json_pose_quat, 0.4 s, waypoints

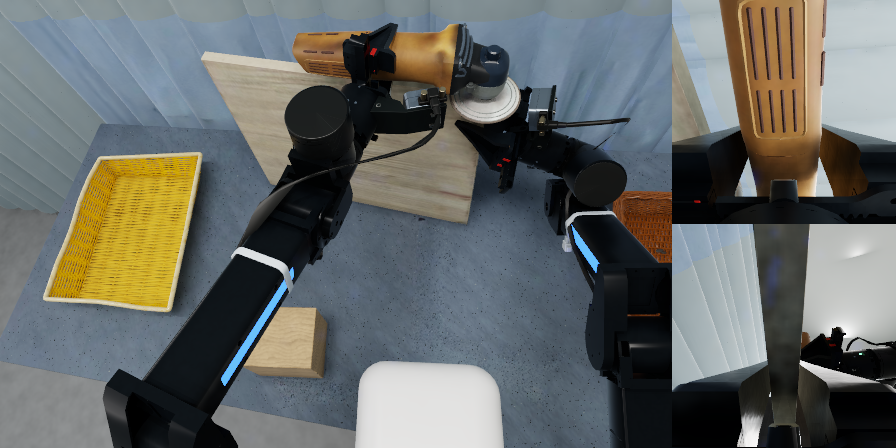R 577 -78 309, 24 91 34, -97 25 2, 17. L 595 19 440, 93 -37 1, -3 -6 100, 49. Camera 139 -18 881, 43 18 -88, 6 -98 -17
{"right": {"position": [0.577, -0.078, 0.309], "rotation": [0.643, -0.348, 0.458, 0.506], "gripper": 0.017}, "left": {"position": [0.595, 0.019, 0.440], "rotation": [0.572, 0.597, 0.376, 0.419], "gripper": 0.049}}

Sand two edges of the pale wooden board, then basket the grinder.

{"right": {"position": [0.576, -0.079, 0.311], "rotation": [0.647, -0.347, 0.455, 0.504], "gripper": 0.000}, "left": {"position": [0.616, 0.082, 0.436], "rotation": [0.565, 0.601, 0.377, 0.422], "gripper": 0.006}}
